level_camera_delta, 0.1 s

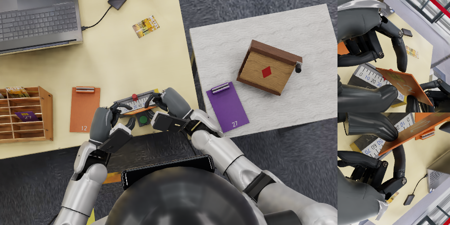R -69 1105 195, -91 41 -8, -21 -29 93, 0, tips 49 122 88, 41 127 115, 16 103 60, 2 115 66, -20 114 63. L -110 1074 174, 82 46 35, 23 29 -93, 24, tips 57 -118 104, 45 -148 110, 21 -111 51, 1 -118 56, -19 -119 55. Camera 1260, 0 99 16, 100 0 0

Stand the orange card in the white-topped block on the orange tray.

R500500500500500500500t500500500i500499500r500500500 L513503507500501500476t501490491i499510496
